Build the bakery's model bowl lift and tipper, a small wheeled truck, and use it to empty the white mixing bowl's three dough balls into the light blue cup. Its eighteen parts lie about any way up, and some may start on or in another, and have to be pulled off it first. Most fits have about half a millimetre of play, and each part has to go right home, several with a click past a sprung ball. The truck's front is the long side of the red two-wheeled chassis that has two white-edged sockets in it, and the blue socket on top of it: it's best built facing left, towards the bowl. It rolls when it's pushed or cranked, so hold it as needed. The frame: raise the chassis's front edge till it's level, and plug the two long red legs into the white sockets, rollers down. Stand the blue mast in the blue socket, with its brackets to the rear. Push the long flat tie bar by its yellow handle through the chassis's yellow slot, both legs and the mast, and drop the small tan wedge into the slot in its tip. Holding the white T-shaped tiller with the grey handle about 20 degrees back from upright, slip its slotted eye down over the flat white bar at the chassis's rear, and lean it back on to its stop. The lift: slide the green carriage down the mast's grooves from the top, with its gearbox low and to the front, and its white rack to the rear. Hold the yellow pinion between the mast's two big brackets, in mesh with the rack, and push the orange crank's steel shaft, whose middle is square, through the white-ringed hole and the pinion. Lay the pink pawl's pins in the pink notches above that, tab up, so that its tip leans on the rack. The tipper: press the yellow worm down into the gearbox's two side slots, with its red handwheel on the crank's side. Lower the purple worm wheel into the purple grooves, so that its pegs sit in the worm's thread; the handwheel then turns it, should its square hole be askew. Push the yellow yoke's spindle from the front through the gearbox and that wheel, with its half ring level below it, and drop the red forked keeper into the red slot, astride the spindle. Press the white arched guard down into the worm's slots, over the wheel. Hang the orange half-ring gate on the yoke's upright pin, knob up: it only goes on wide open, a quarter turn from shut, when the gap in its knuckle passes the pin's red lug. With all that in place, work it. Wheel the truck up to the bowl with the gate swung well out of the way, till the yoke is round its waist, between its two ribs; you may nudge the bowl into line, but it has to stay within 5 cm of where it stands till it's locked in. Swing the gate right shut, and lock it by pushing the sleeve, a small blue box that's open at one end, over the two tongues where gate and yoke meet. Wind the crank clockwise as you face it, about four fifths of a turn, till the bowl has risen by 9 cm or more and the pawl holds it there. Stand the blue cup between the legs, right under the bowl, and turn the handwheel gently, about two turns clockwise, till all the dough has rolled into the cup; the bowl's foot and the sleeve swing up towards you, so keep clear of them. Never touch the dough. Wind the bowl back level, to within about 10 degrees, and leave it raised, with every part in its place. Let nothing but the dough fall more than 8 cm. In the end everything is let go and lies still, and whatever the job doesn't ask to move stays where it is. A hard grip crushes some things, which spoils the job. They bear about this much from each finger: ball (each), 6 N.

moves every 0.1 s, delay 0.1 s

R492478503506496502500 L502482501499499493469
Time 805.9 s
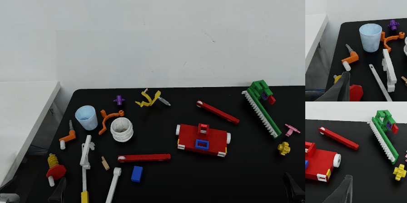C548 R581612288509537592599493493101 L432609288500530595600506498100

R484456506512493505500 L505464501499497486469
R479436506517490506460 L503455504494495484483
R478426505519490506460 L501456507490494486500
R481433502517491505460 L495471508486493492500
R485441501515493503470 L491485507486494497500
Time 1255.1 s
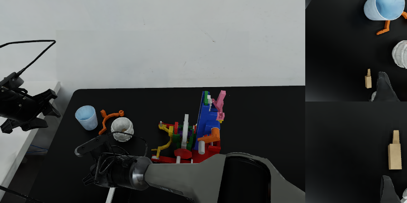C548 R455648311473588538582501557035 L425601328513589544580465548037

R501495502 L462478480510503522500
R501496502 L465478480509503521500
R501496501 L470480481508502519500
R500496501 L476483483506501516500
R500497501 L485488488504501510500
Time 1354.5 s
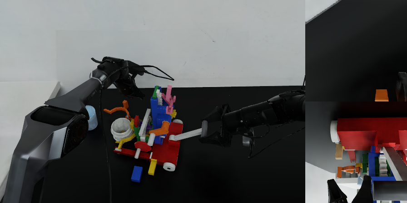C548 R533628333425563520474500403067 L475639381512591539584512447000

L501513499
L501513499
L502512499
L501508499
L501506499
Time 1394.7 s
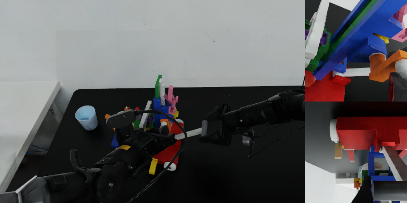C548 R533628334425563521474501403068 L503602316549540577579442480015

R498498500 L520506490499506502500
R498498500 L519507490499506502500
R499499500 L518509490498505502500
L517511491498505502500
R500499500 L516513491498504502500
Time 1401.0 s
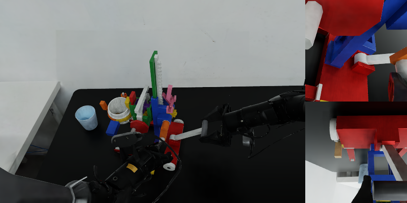C548 R533628333424562521473500404068 L502622317549539578579443479015

L511499497
L511500497
L511500497
L510500497
L510500497
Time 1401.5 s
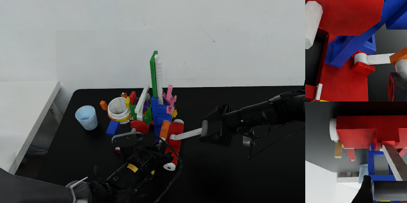C548 R533628333425562521473500404068 L502622317549539578579443479015

L510500497
L509500497
L508500498
L506500498
L503500499
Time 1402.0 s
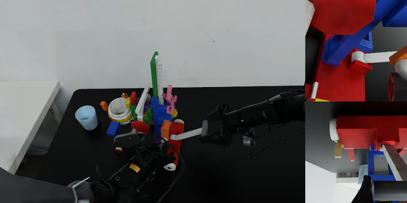C548 R533628333425563521473500404068 L504622316550539577579442479015

hold
hold
hold
L500500500500500500519
L500500499500500500519
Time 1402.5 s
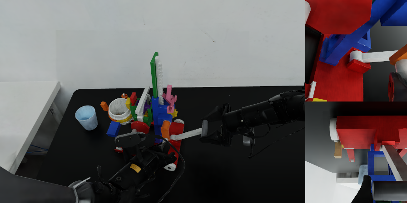C548 R533628333425563521473500404068 L504621316550539577578441479018

L500500499500500500511
hold
L495497491
L490493484
L485489478
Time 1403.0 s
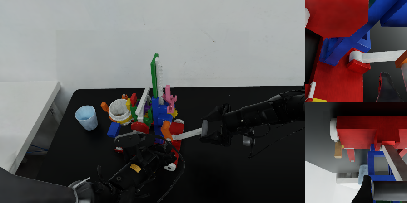C548 R533628333425563521473500404068 L504621316550539577578441479033

L484487475
L475488486503501505500
L465491497505501509500
L463493504506501511500
L462495509507501513500
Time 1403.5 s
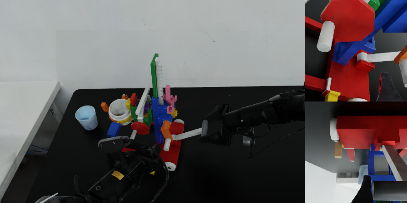C548 R533628333425563521473500404068 L494616312547538580581445478033

L463497512507502515500
L468498511506502514500
L467500511506502515500
L464501512506502516500
L468501510505501515500
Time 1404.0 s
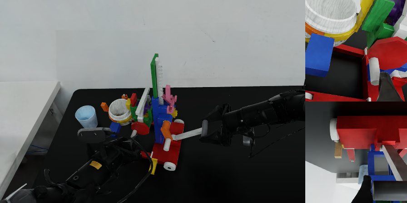C548 R533628333425563521473500404068 L480615319540537584589462475033

L467502509504501515500
L465502508504501517500
L468503506503502515500
L467504504503502516500
L463504503502501517500
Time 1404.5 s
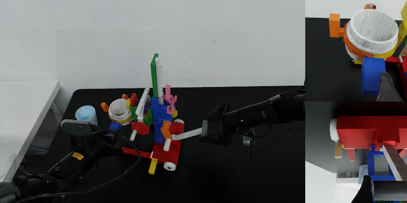C548 R533628333425563521473500404068 L465615325532539587595481474033

L467504501502501515500
L467505499501501516500
L467505497500501515500
L468505497500501515500
L480504496500501511500
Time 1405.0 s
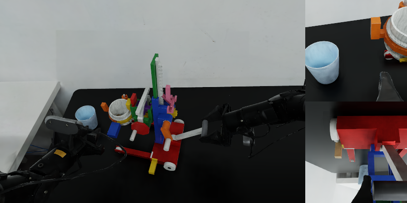C548 R533628333425563521473500404068 L451617327523541588597501474033

L484504494499501509500
L485504493499501508500
L484504493499500508500
L487504493499501507500
L489503493498501506500
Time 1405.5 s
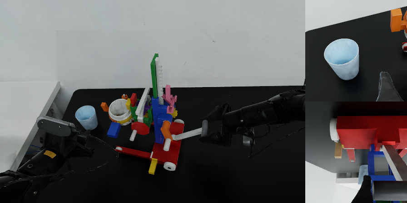C548 R533628333425563521473500404068 L444618327518543588596512474033

L490503494498501505500
L492503494499501505500
L492503494499500505500
L492502494499500505500
L495502495499500504500
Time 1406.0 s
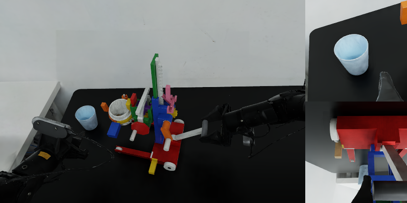C548 R533628333425563521473500404068 L439619326516545588595517474033

L498502495
L500502495
L500502495
L500501496
L500502496
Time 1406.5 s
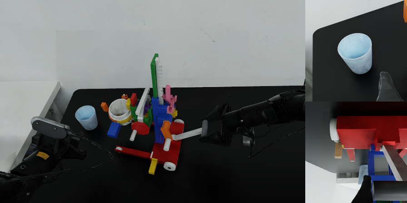C548 R533628333425563521473500404068 L438619326515545588595519474033

L500502496
L500501497
hold
hold
hold
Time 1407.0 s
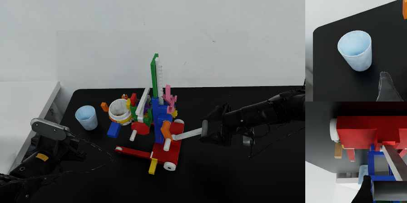C548 R533628333425563521473500404068 L438619325515546587594520474033

hold
R486498502500499501490
R472497504
R464497508
R459497509
R459498509
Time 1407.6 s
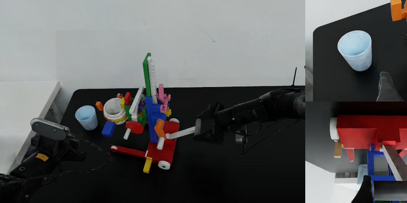C548 R526628335425563520475501403068 L438619325515546587594520474033

R460498508
R461498508
R461497508
R461498508
R461498508
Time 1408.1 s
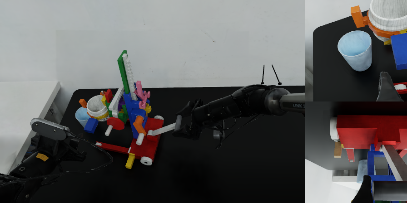C548 R511628339425563520475501403068 L438619325514546587594520474033

R473498505
R476498504
R477497503
R478497503
R483498502
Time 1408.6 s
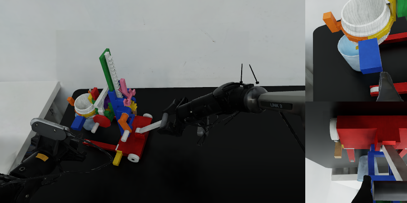C548 R501628342425563520474501403068 L438619325514546587594520474033

R485498502
R487498501
R487498501
R488498501
R488498501
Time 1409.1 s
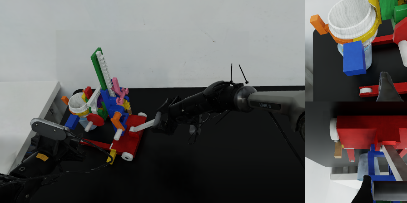C548 R496628344425563520474501403068 L438619325514546587594520474033

R489498501
R489498501
R491498500
R494498499
R496498499
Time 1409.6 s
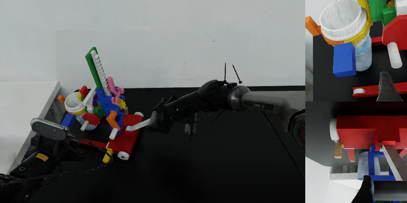C548 R492628345425563520474500403068 L438619325514546587594520474033

R497498499
R497498499
R498498498
R498498498
R498498499
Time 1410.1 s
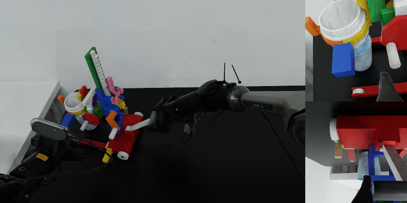C548 R492628345425563520474500403068 L438619325514546587594520474033

R498498499
R498498499
R498499499
R499499499
R499499499
R499499499
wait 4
L501505510
L502509517
L503511522501501500500
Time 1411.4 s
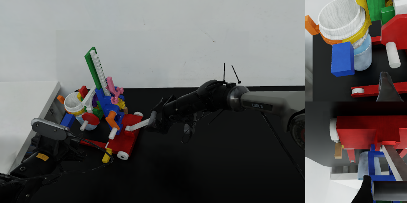C548 R492628345425563521474500404068 L438620325514547587595520474033

L503507521
L503505519
L503504517
L503503515
L502502514
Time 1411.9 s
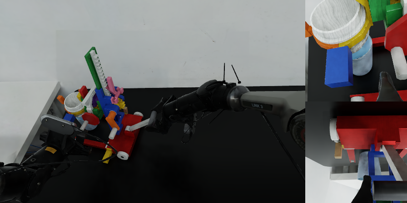C548 R492628345425563521474500404068 L439624331515547587594520473033

L502502513
L502501510
L502502510
L502502511
L502501510
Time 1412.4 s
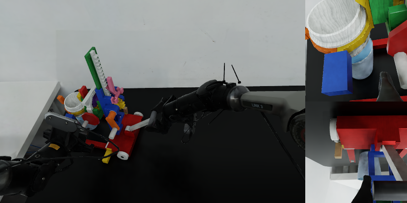C548 R492628345425563521474500404068 L440626334515547587594520473033

L501499508
L501499506
L501499505
L501499505
L501499505
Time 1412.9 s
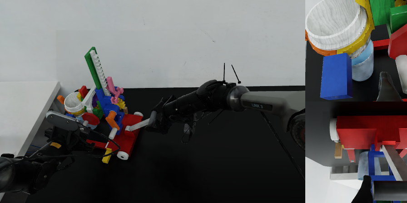C548 R492628345425563521474500404068 L440626335515547587594520473033

L501499504
L501499502
hold
hold
hold
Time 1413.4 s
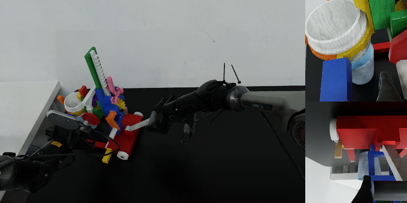C548 R492628345425563521474500404068 L440626337515546587594520473033

L500500500500500500495
L500500500500500500495
L500500500500500500492
L500500500500500500492
L500500500500500500492
L500500500500500500492
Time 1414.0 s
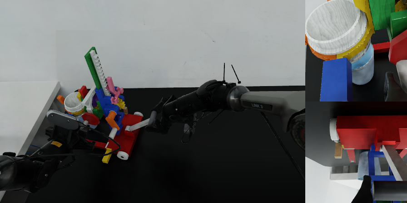C548 R492628345425563521474500404068 L440626337515546587594520473021

L500500500500500500492
L499500500500500500493
L500500500500500500494
L500500500500500500495
L500500500500500500495
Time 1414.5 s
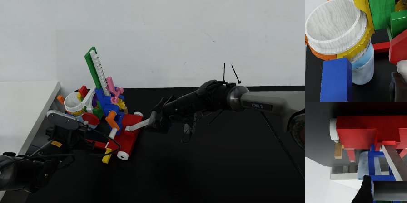C548 R492628345425563521474500404068 L440626337515546587594520473012

L500500500500500500495
L500500500500500500506
hold
hold
hold
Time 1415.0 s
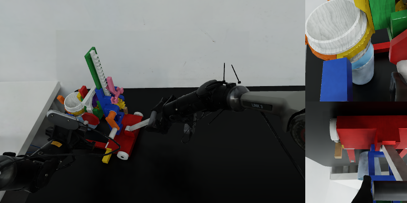C548 R492628345425563521474500404068 L440626337515546588594520473012

L497494503501500500500
L495488505503499499500
L495484506503500500500
L495480507503500499500
R500500500 L497477507503500500500
R500499500 L499476507503501500500
R499499499 L503476505503501500500
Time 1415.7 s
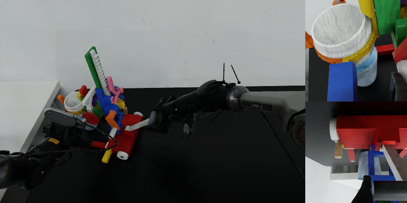C548 R492628345425563521473500404068 L439623337515546587594520473012

L505475504504501499500
R499499499 L508476502504501500500
R498499499 L512478501503501500500
R498499499 L514482500
R498498499 L516486499
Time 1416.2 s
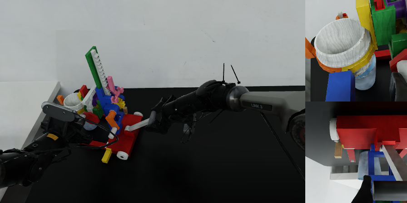C548 R492628345425563521473500404068 L440618337515547587594519473012

R498499498 L517490498501502501500
R498499498500499501490 L519493496
R498499499 L519498495500503501500
R498499499 L519502494499502501500
R498499499 L517507494
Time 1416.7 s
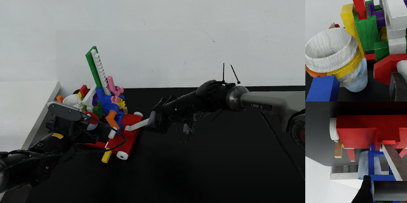C548 R492628345425563521473500404068 L445617336515547587595519474012

L515510493498502501500
R499500499 L512513493498501501500
R500500500 L511516493497502501500
L509519493497502502500
R502500500500500500490 L508521492497502502500
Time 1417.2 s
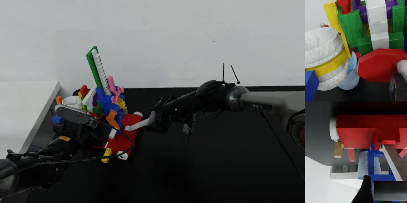C548 R491628345425563521474501404068 L449619335514547587595518475012

R502501500 L505522493497501502500
R503501501 L503521494497501501500
R503501501 L502518494497502501500
R503501501499501499490 L500516494497501501500
R504502501 L499515495497501501500
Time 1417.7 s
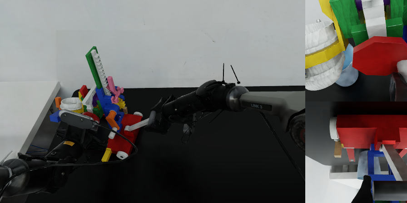C548 R491628345425563521474501403068 L449624335513547587595519476012

R504502502 L497516496496501500500
R504502502 L498515496496501500500
R504501501 L498509497498501500500
R503501501 L498505498499501500500
R503501501 L498505498
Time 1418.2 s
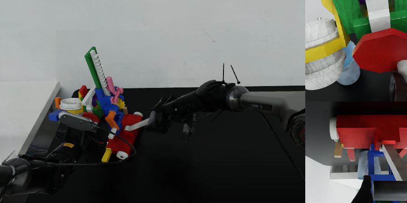C548 R491628345425563521474501404068 L448626335513547588595520476012

R503501501 L499505497
R502501500 L500505497
L500505497
L500505497
L500505497
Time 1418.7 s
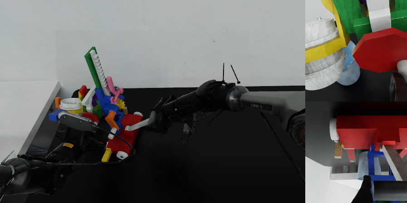C548 R492628345426563521473501404068 L448626335513547587595520475012

L500505497
L500504498
L500504498
R502501501 L495506499
R503502501 L489508501499499500500
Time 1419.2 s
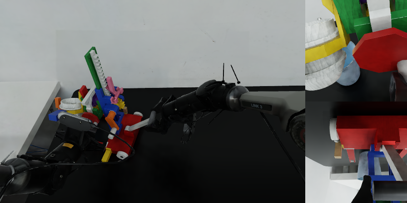C548 R492628345426563521474500404068 L448626335514546588595520475012

R504502502 L486508504500499500500
R504502502 L484506505501498499500
R504502502 L484501507502498499500
R503503502 L484497509503498499500
R503503502 L484493510503498499500
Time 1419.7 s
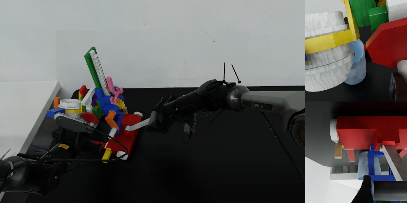C548 R492628345425563520474500404068 L444628336515545588594520474012

R503502502 L483488511504498499500
R502502501 L484484512504498499500
R501502501 L484479513505498500500
R500501500 L485475513506498500500
L486470512506497500500
